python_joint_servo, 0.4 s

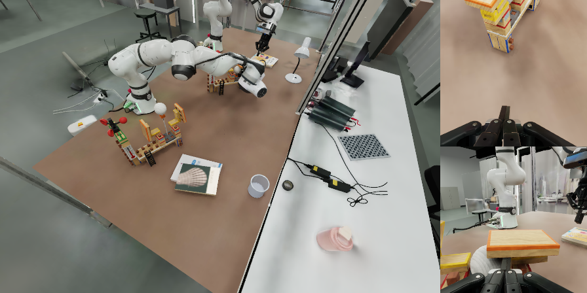R joints 5 67 36 -66 46 97 -120, 489 15 170, -64 75 -13, 76 65 0, 0. L joints -53 12 42 -126 -50 123 127, 503 302 172, -11 -55 -83, -96 26 -4, 0. Camera 865 -1173 860, -23 55 -80, 89 46 6
right.servo_j([0.094, 1.175, 0.621, -1.147, 0.800, 1.689, -2.097])
right.gripper.move(0.000)
left.servo_j([-0.931, 0.213, 0.726, -2.203, -0.868, 2.141, 2.224])
left.gripper.move(0.000)

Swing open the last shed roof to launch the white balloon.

right.servo_j([0.097, 1.141, 0.640, -1.142, 0.819, 1.705, -2.053])
